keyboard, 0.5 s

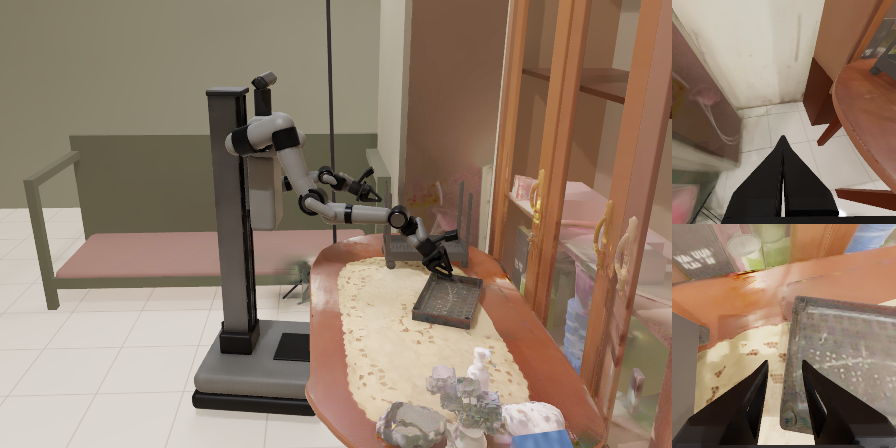R 365 803 1746, 68 71 -15, -21 -1 -98, 40. L 181 755 2363, 90 42 -10, -11 0 -99, 0. Base. Camera 842, 0 34 94, 100 0 0

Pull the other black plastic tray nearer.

R> d1 f12 w1 x40 L> s1
